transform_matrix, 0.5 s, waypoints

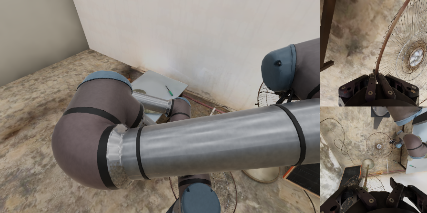R 368 -360 1234, 45 1 -89, 0 100 1, 88. L 283 39 264, -25 -13 -96, 61 -79 -5, 4. Camera -160 -294 1580, 48 50 -72, 72 -70 0
right matrix: -0.894 -0.003 0.449 0.368 0.004 1.000 0.014 -0.360 -0.449 0.014 -0.894 1.234; gripper: 0.088
left matrix: 0.752 0.611 -0.247 0.283 0.600 -0.790 -0.128 0.039 -0.273 -0.052 -0.961 0.264; gripper: 0.004

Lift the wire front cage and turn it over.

left matrix: 0.821 0.380 -0.426 0.399 0.515 -0.815 0.265 0.080 -0.247 -0.437 -0.865 0.477; gripper: 0.000
